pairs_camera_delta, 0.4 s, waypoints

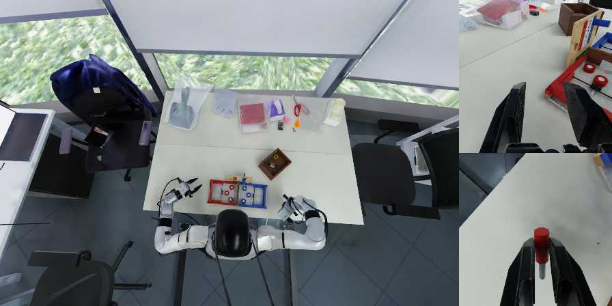R 297 290 1040, -15 37 92, -70 -70 17, 12. L -167 158 1029, 78 -46 41, 59 77 -26, 37. Camera 1122, 1 -32 -95

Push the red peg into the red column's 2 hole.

R: position x=-48 y=-33 z=-9 rotation rx=+2.7 ry=-8.2 rz=-0.4 grip=-12 | L: position x=+0 y=+0 z=+0 grip=+1
